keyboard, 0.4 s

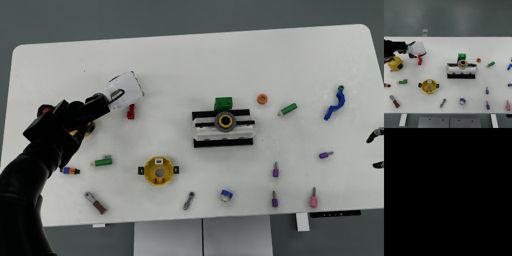R 400 739 175, -72 69 -7, -13 -4 99, 46, tips -42 118 190, -43 181 205, -49 122 151, -69 128 142, -89 134 133. L -190 934 383, -7 99 15, 89 -1 47, 29, tips 37 96 198, 41 160 211, 44 111 155, 65 115 148, 87 119 142. Camera 959, 0 95 30, 100 0 0

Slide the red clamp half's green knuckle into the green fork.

R> z5 L> f10 w1 x1
